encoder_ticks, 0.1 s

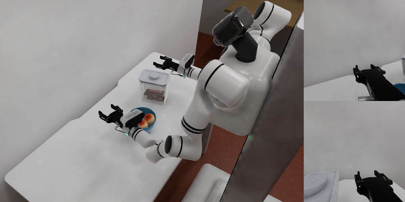R joints 26 121 3 7 -73 -67 -3, 505 -290 155, 100 -1 -3, -1 -100 6, 62. L joints -13 -118 -45 -37 128 53 16, 479 190 170, 98 -20 -6, -20 -98 -8, 62. Camera -136 744 1006, 40 -60 -70, -83 -56 0
2349,3421,2079,2127,1214,1281,2018,62,1896,703,1541,1622,3507,2652,2229,62

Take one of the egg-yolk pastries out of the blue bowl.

2349,3421,2079,2127,1214,1281,2018,62,2001,712,1497,1395,3448,2492,2388,62
